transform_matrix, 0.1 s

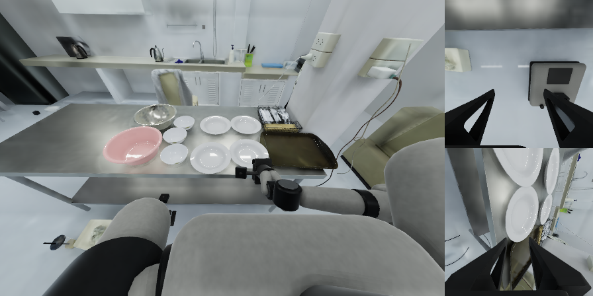R 403 -101 118, 77 6 -64, 63 4 77, 40. L 253 351 -175, 16 1 -99, 0 -100 -1, 89. Base. Camera 67 61 582, 69 -2 -72, 0 -100 2
right matrix: -0.068 0.635 0.770 0.403 0.998 0.037 0.058 -0.101 0.008 0.772 -0.636 0.118; gripper: 0.040
left matrix: 0.988 -0.004 0.155 0.253 -0.005 -1.000 0.008 0.351 0.155 -0.009 -0.988 -0.175; gripper: 0.089
base: 0.000 0.000 0.000

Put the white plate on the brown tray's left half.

right matrix: -0.115 0.574 0.811 0.407 0.993 0.055 0.102 -0.109 0.014 0.817 -0.576 0.096; gripper: 0.032
left matrix: 0.988 -0.005 0.155 0.253 -0.006 -1.000 0.009 0.351 0.155 -0.010 -0.988 -0.176
